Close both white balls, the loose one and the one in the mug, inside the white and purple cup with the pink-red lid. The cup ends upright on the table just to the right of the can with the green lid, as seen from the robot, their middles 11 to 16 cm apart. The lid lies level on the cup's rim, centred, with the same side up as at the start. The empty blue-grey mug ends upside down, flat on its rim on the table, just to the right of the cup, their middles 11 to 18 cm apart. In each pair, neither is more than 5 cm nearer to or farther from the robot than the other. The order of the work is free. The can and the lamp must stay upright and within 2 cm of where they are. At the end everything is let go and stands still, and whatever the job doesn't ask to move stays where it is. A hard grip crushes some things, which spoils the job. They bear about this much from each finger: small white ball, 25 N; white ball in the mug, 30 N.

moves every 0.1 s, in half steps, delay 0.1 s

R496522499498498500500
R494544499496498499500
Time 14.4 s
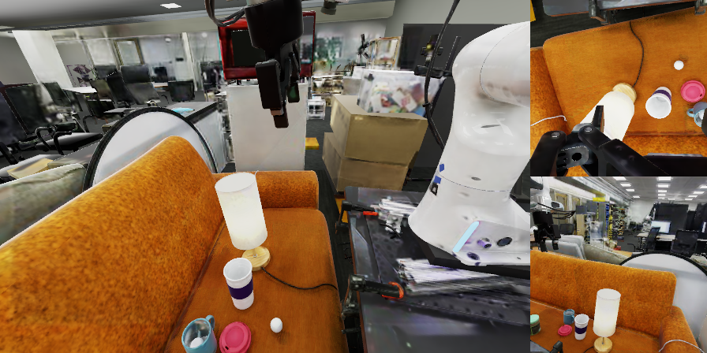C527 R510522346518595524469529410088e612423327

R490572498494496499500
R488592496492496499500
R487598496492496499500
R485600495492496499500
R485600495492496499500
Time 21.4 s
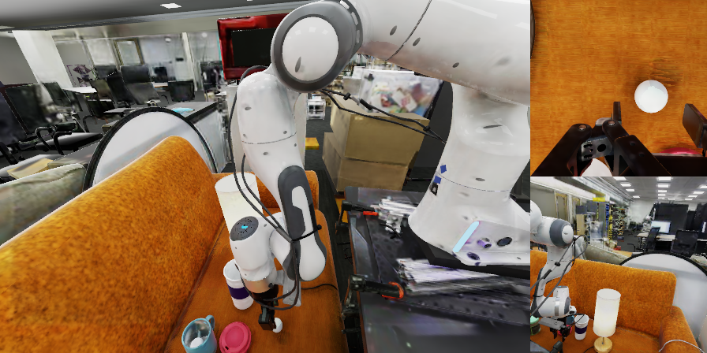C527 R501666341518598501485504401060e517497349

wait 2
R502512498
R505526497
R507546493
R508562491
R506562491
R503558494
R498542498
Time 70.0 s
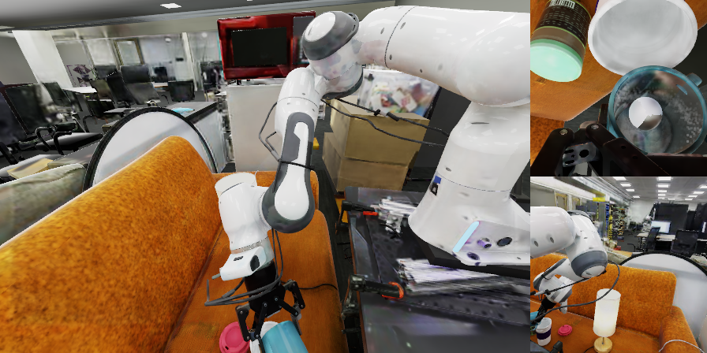C527 R504632305531576443589498545080e544500400

R492480474456500483490
R491476478452502482490e531572521
R489478482450506482490e528572515
R489480480456506485490
R492478476463504488490
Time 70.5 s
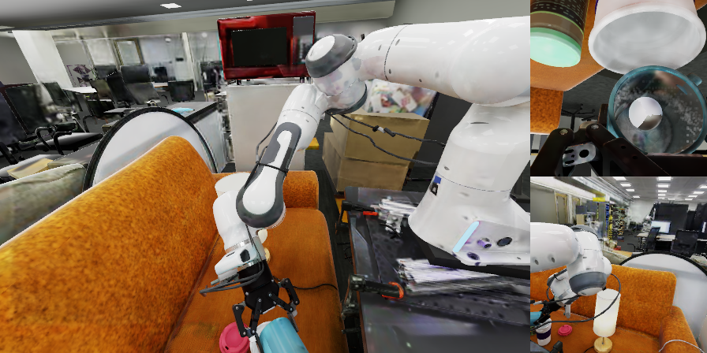C527 R504632307539559430589497546080e547509403

R493478470473504492490e499526496
R495476469479502494490e495512495
R497476469484502497490
R500478474488500498490
R502478476490500498490
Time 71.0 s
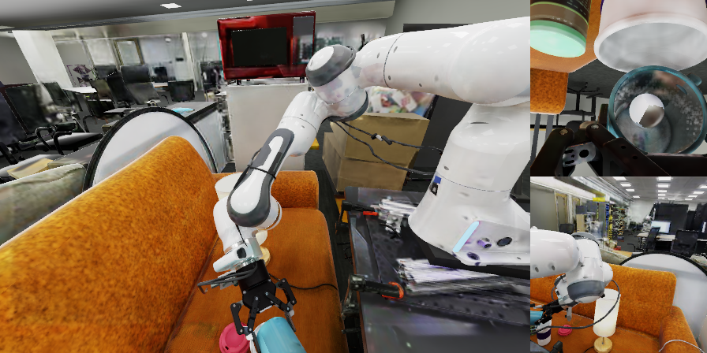C527 R502631306539552424589499545080e548513403

R503482480492500499490
R502488486
R503492492
R503496496
R504498499
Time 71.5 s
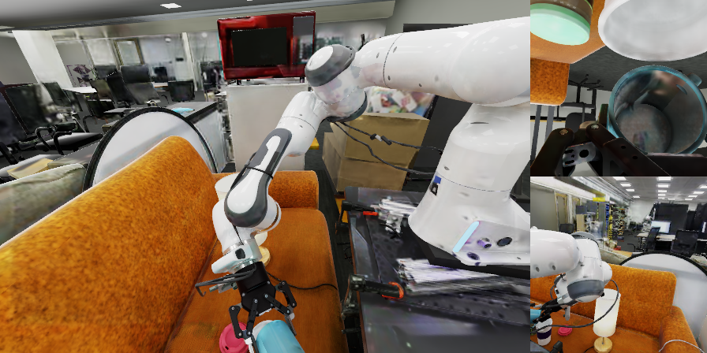C527 R502629303539549422589500545080e547513402

hold
hold
hold
hold
hold
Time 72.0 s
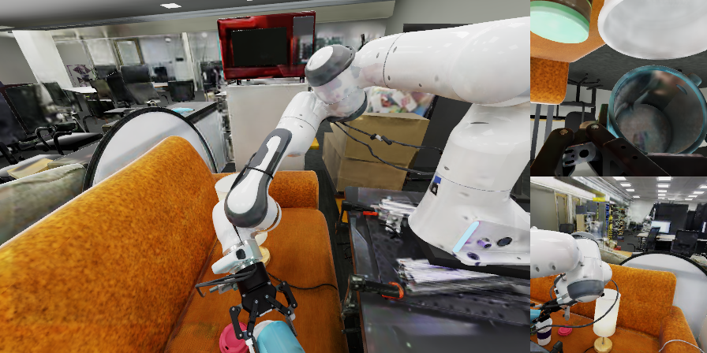C527 R503629303540549422589500546080e547513402

hold
hold
hold
hold
hold
hold
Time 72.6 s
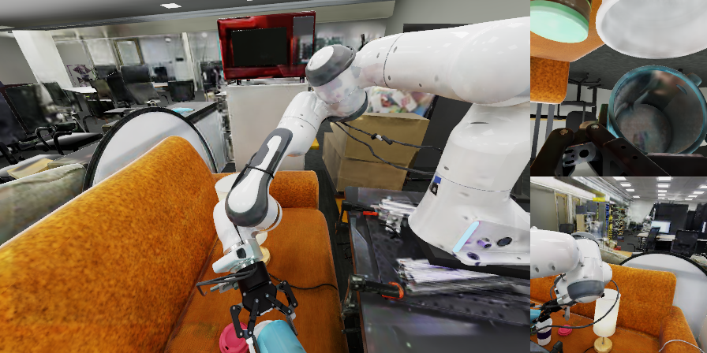C527 R503629303539549422589500545080e547512402

hold
R490498509506494501490
R483492517510488504490
R471486542517476505490
R461484565523464508490e437426453
R459486589529456509490e430416444
R457488602533454509490
R465492588527460507490
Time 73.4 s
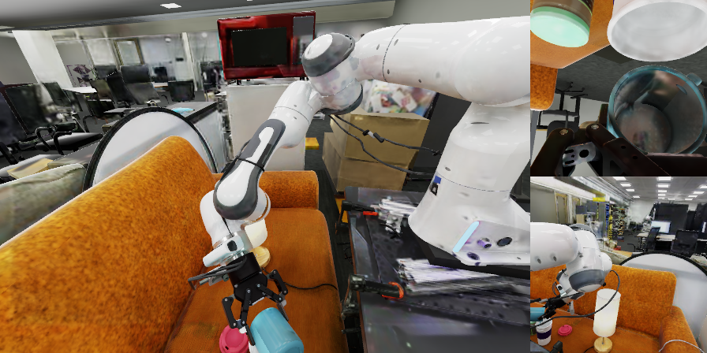C527 R498626311547557433582500557080e543506399

R474502595527462507490
R481512604527462507490
R485518601525464506490
R484522607525464506490
R482524609525464506490
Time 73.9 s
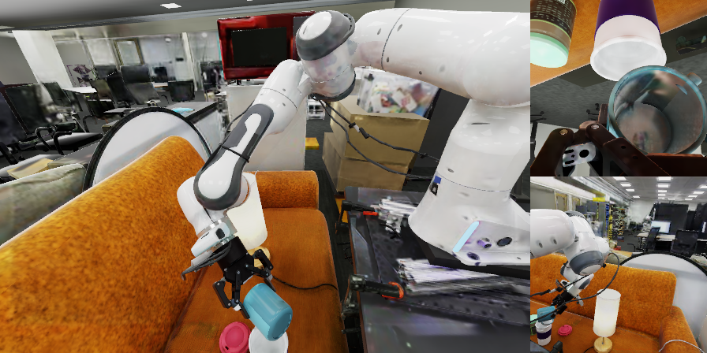C527 R494626326555567451569496572080e537498393

R481526604525464506490
R481532606525464506490
R481538606527462507490
R481540600526464504490
R482550596528464505490
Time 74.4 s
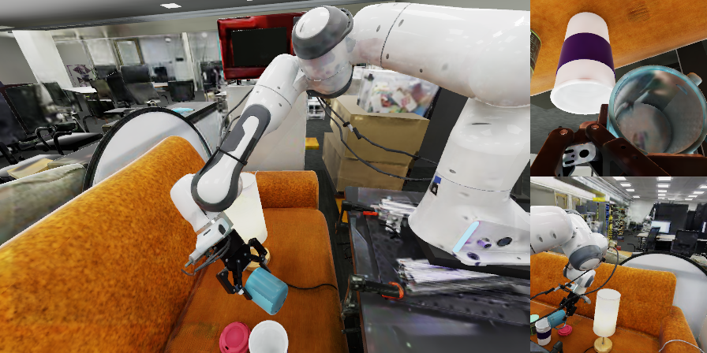C527 R493632342559575470555490583080e534497390

R482556594528464505490
R481562588525464506490
R481572578525464506490
R479584567523466506490
R478596561523468508490
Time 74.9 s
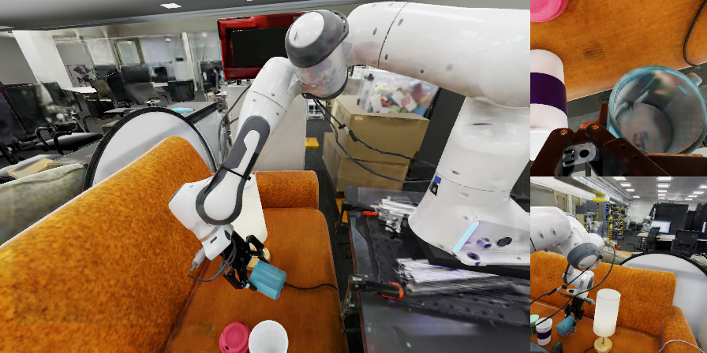C527 R494642356561579492539480590080e530500384

R475578542517476507490
R474582534517476507490
R472588532517476509490e472558439
R470592534517476509490
R471592530517478509490
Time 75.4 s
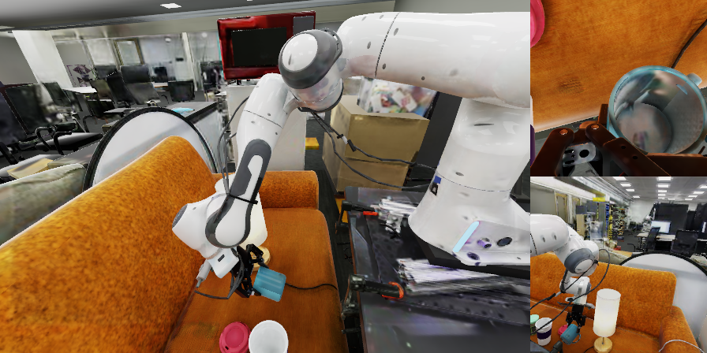C527 R494656361559581505528474592080e526508378

R468588523515480507490
R460578520511484506490
R454572521509488506490
R452558520507492505490e491564446
R456548523507494505490e492554448
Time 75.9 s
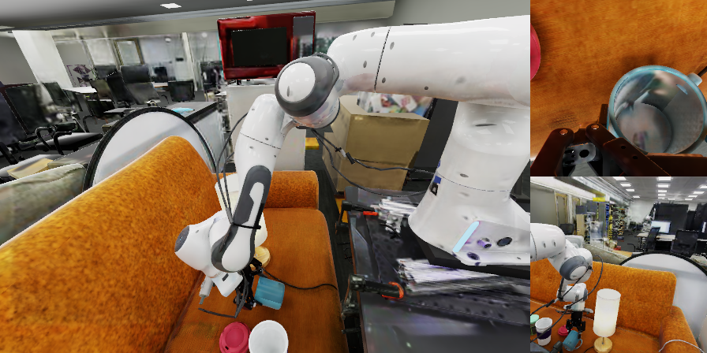C527 R492669362557581513522470593080e524518371

R463532518506496503490
R467526513505496505490
R472520512505496505514
R476518510503496505508
R476516510503496505508
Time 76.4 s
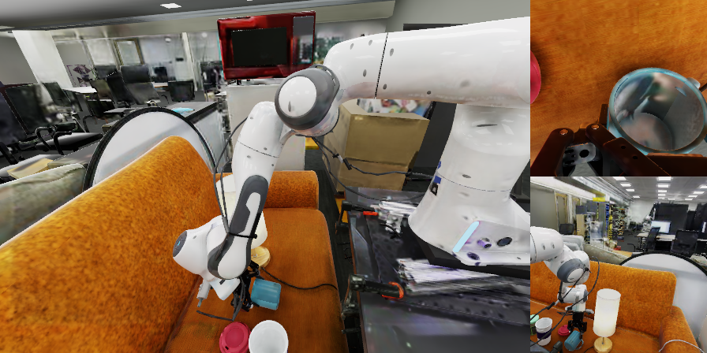C527 R490671363557581514521469593085e523522367

R478516509
R481514507
R486510502
R492504501
R496502501
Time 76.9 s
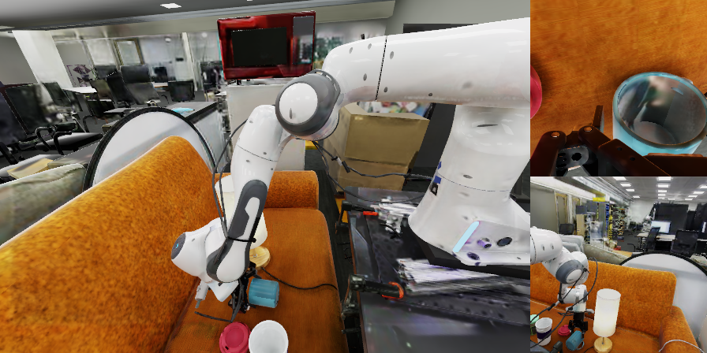C527 R487673364555582516520468593088e523523365

hold
hold
hold
R502496498500500502500
R502496498501498506500
R504494499502496512500
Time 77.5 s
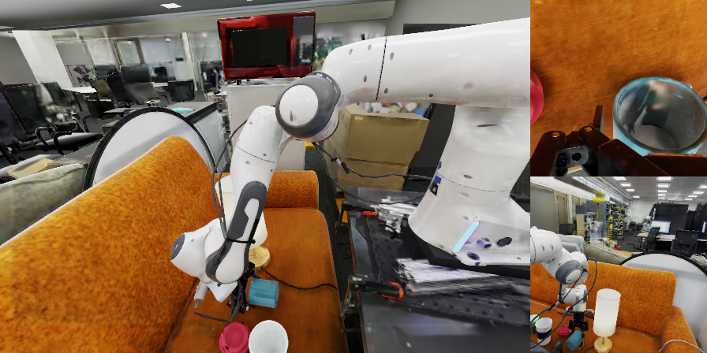C527 R486674364554583516520469593088e523523365

R508490501503492519500
R514482502508488526500e485418508
R518476501509486530500e483406505
R526470502512484536500
R530466501514482539500
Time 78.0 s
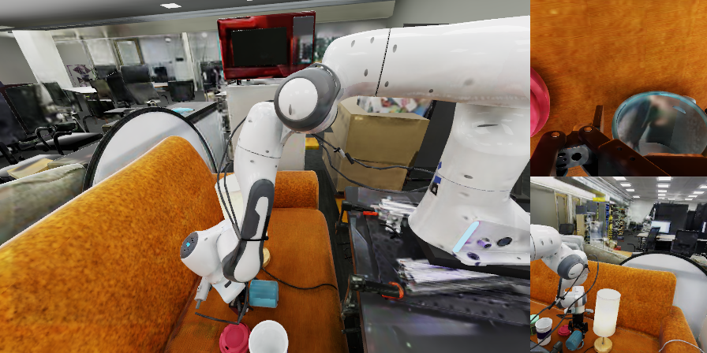C527 R485677364538590520519471594088e522518364

R537466498515482543500
R541466497513482545500
R544468493513482547500
R542470491511482546500
R534472489509488532500
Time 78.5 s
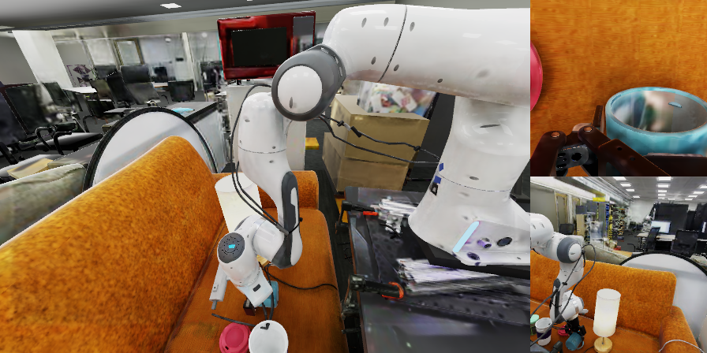C527 R488677365506595530515470594088e518509357

R528476488507488532500e486482400
R522480487506488535500
R519484493505492533500
R517486497504490539500
R512488500507488546500
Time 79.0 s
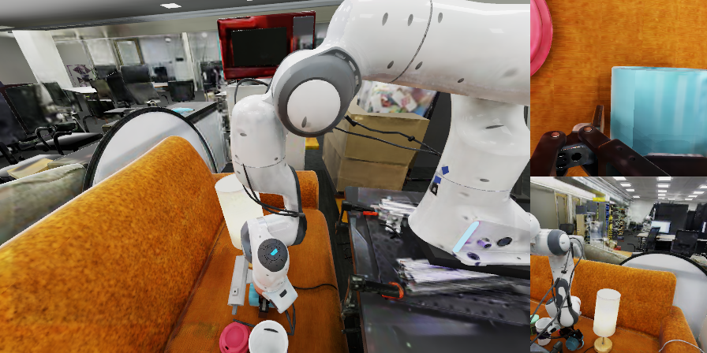C527 R493676365486593534511467594088e516508345

R507486493504488547500
R504482487501490545500
R506484487498492536500
R510488487497496528500
R510490487497498520500
